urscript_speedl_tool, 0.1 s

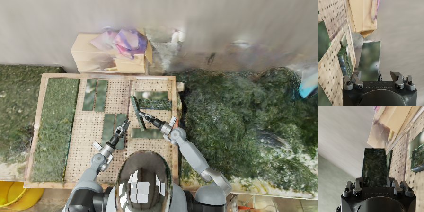R -109 1037 668, -85 -8 52, 22 84 50, 53. L -162 1040 602, 54 -26 80, -1 -95 -30, 72. Camera 1269, 2 82 57, 100 -2 0

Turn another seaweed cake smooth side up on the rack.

speedl(in_tool([0.006, -0.036, 0.049, 0.03, 0.48, 0.77]), a=5) # right
rq_move(165) # right
speedl(in_tool([0.009, 0.000, 0.003, 0.05, 0.01, 0.03]), a=5) # left
rq_move(74) # left
